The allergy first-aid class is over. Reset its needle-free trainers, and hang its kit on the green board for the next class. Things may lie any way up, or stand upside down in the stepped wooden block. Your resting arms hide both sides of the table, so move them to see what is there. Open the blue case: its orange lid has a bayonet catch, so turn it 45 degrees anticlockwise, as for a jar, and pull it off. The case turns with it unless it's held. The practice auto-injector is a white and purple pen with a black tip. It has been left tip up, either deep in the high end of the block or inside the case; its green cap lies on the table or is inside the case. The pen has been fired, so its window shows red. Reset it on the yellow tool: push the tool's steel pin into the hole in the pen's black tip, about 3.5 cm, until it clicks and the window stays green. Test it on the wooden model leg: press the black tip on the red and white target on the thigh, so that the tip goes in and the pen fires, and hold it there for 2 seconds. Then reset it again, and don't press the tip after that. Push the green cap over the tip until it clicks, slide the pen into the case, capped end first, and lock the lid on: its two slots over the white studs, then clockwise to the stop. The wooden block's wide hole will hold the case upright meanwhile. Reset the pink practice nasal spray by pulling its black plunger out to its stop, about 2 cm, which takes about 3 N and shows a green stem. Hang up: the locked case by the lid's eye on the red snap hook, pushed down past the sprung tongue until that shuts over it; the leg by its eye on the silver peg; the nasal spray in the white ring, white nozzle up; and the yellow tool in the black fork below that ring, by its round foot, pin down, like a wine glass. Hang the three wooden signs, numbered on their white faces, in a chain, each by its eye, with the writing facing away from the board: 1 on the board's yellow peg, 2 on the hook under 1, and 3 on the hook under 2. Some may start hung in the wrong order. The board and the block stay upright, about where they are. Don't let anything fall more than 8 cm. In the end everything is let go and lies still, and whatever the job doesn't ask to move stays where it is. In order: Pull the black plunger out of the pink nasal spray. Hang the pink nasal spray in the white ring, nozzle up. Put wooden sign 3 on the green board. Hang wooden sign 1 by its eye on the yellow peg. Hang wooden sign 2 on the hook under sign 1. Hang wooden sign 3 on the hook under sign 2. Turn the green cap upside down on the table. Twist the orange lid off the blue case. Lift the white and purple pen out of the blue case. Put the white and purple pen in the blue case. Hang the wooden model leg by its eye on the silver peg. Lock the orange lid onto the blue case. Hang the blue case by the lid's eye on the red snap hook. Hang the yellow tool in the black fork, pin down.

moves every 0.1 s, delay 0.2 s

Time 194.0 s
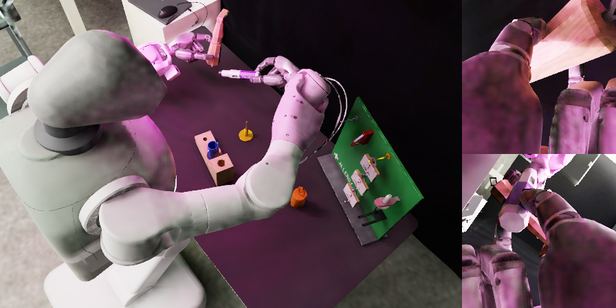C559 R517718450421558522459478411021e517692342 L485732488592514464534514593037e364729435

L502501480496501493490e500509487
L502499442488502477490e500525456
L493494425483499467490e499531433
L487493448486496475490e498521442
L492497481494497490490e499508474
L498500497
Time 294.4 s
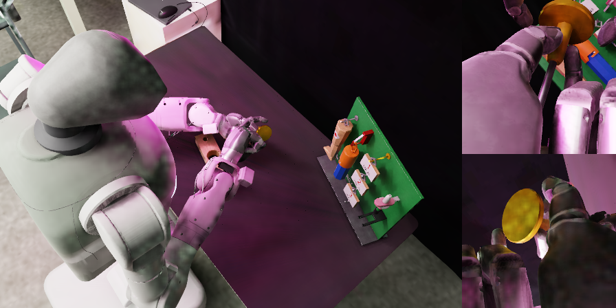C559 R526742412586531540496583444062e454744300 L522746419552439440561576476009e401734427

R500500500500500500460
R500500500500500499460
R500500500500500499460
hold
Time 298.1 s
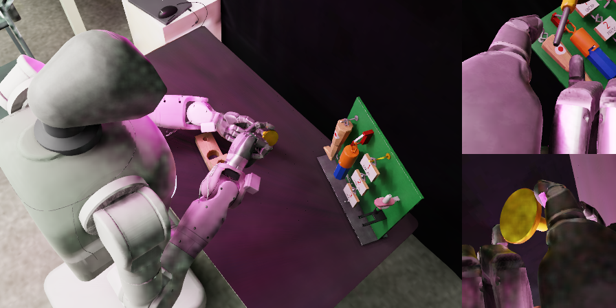C559 R530736404587530540497583444048e450744297 L520749422552439440561576475042e401732431

R501499497
R501499497 L500501501
R501499498e494500503 L499501501
R501498498e494501503
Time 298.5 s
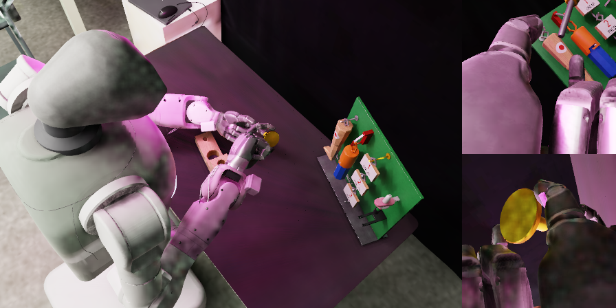C559 R530736403587530540497583444048e450743296 L520749423552439440560576476043e401732432

R501498497 L499500501
hold
hold
hold
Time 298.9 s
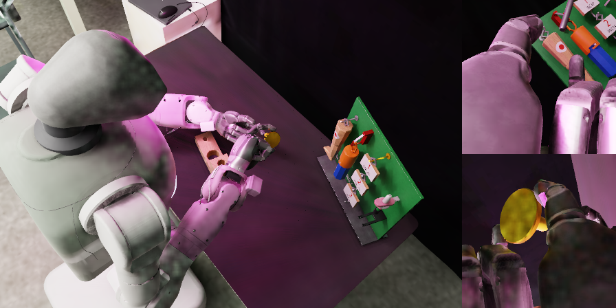C559 R531735402587530540497583444048e450743296 L520749423552439439561576476043e401732432

hold
R506506496496500498490e504499497
R523522483487498491490e514497487
R544538464476496484490e527492476
R563544443467496480490e537486468
R577538424462497479490e541480466
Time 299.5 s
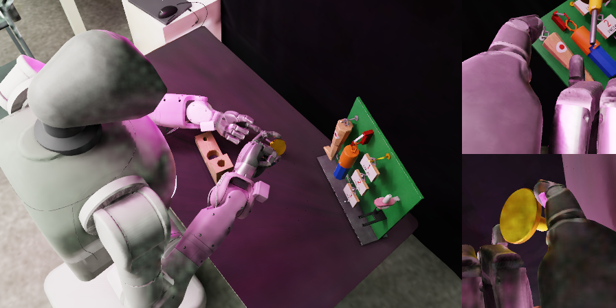C559 R538742396589527538506573432048e454742292 L520749423552439440561576476043e401732432

R581525412461498481490e541476467
R575509412465499485490e537474472
R560497425472500489490e529477479
R536494453483500494490e517485488
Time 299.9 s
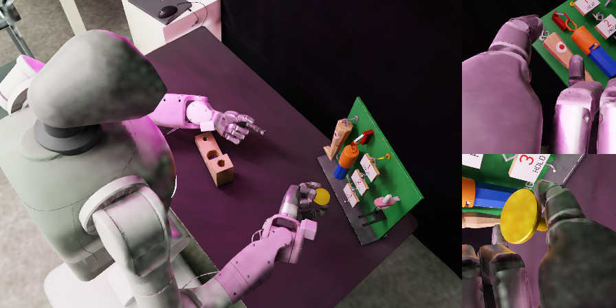C559 R575756357594518528525514404048e471733278 L520749424552439440561576476043e401732432

R513497483494500498490e506494495
R502499497
hold
hold
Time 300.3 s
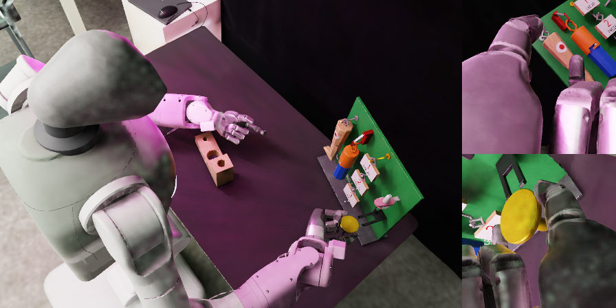C559 R584755345595517525526499403048e477728274 L520749424552439440561576476043e401732432

hold
R502500500
R503500501
R503500501
R503500501e507494496
R503499502e508492495
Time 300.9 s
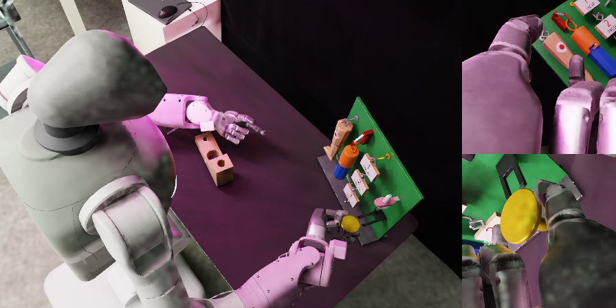C559 R585755346595517525526499403048e478728274 L520749424552439440561576476043e401732432

R503499501501499501490
R502499501
R502500501
R503500501
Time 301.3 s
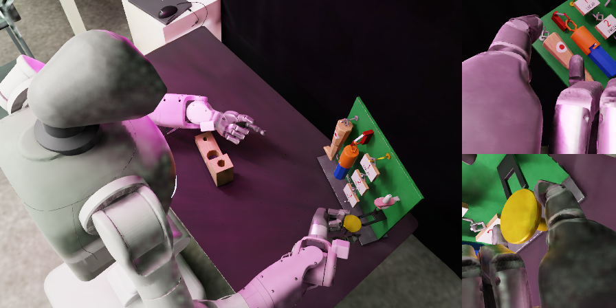C559 R586755346595518526526500404048e480726273 L520749424552439440561576476043e401732432

R503499501
R503500501e506494497
R503500501e507493496
R504499501
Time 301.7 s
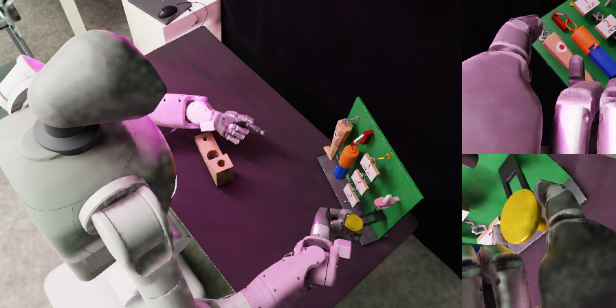C559 R587755346595518526526500404048e481726274 L520749424552439440561576476043e401732432

R502500501
R502500501
R503500501
R503499501
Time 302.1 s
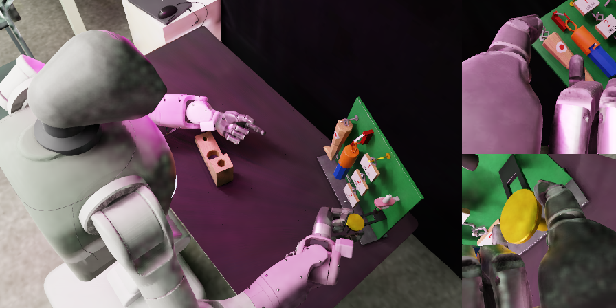C559 R588755347595518526526500404048e483724273 L520749424552439440561576476043e401732432

R503499501e506494498
R503500502e506494498
R503500501
R503500501
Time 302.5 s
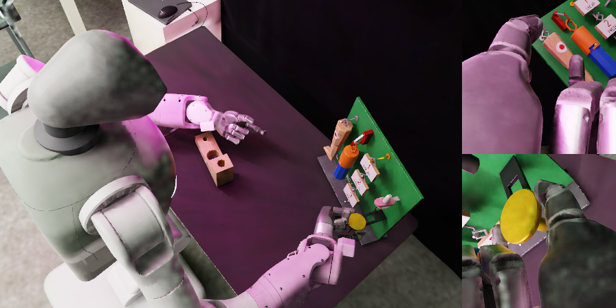C559 R590755347595518526527500404048e485723273 L520749424552439440561576476043e401732432

R503499501
R503499501
R503500501
R503500501
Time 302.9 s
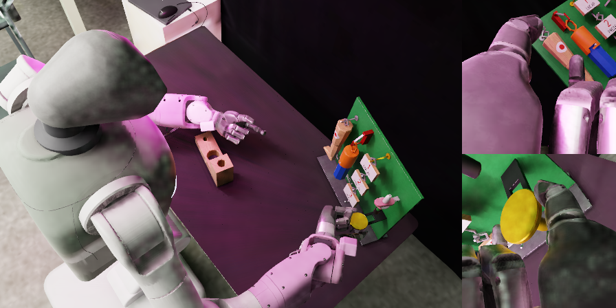C559 R591754348595518526526500404048e486723274 L520749424552439440561576476043e401732432

R502500501
R502500502e505495498
R503500502e506494499
R504499500
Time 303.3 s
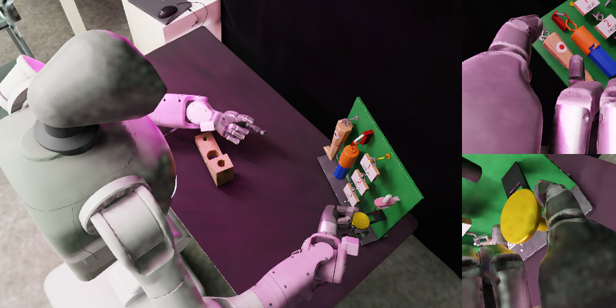C559 R592755348595518526527500404048e487722275 L520749424552439440561576476043e401732432

R503500501
R503500501
R502500501
R502500501
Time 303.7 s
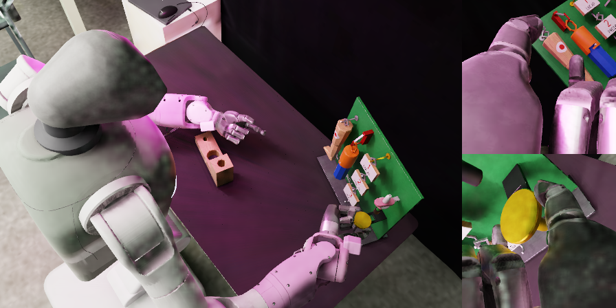C559 R594754349595518526526500404048e489721275 L520749424552439440561576476043e401732432

R503500501
R503500502
R503500502
R503500501e505496500
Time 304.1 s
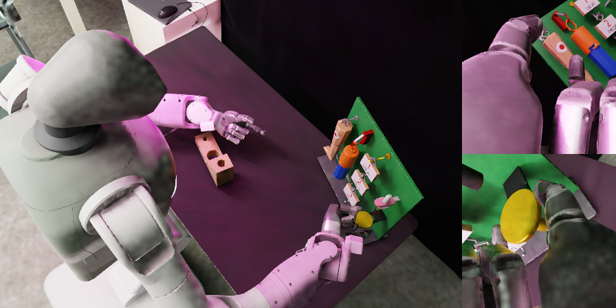C559 R595754349595518526526500404048e490721275 L520749424552439440561576476043e401732432

R502500501e505495499
R503499501
R503500501
R503500501
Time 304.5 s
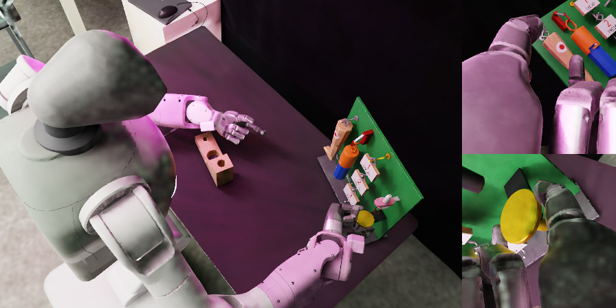C559 R596754349595518526526500404048e491720276 L520749424552439440561576476043e401732432

R503500501
R503500502
R502500502
R502500501
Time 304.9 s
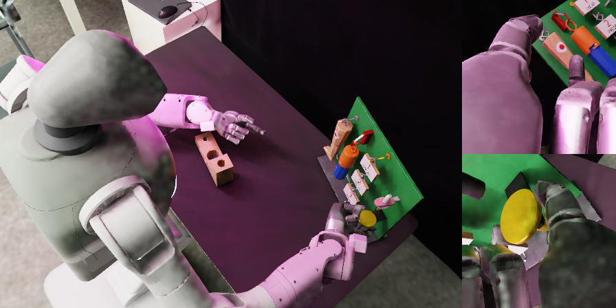C559 R597754350595518526526500404048e492720277 L520749424552439440561576476043e401732432

R503501501
R503500502
R503500502e505495500
R503500501e506495499
